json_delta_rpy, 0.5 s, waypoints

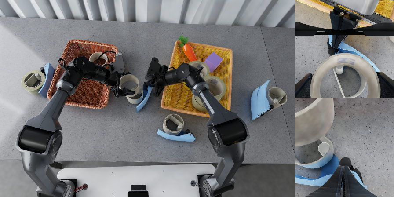R 419 -58 67, 21 58 -78, 95 -32 1, 0. L 391 30 127, 12 -71 -70, -98 -18 2, 82. Camera -2 -1 868, 40 -5 -92, -4 -100 4

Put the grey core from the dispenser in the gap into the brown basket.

{"right": {"position": {"x": -9.9, "y": -37.7, "z": 64.1}, "rotation": {"roll": 3.6, "pitch": -1.4, "yaw": -9.5}}, "left": {"position": {"x": 39.3, "y": 74.0, "z": 13.6}, "rotation": {"roll": 0.1, "pitch": -0.9, "yaw": 14.4}, "grip": 0.72}}
